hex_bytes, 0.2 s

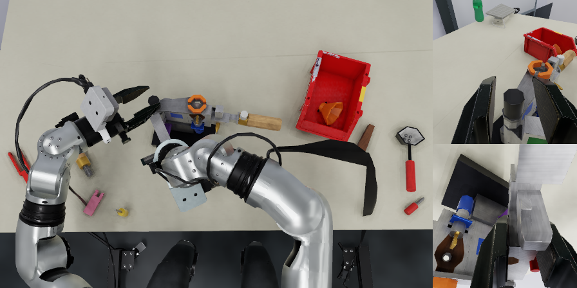R -83 703 165, -13 96 26, -91 -1 -42, 20. L -118 626 251, 81 16 57, 57 3 -82, 33. Camera 823, 0 97 26, 100 0 0

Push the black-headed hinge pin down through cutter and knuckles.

8008008008068027F79A5800800800800800800993
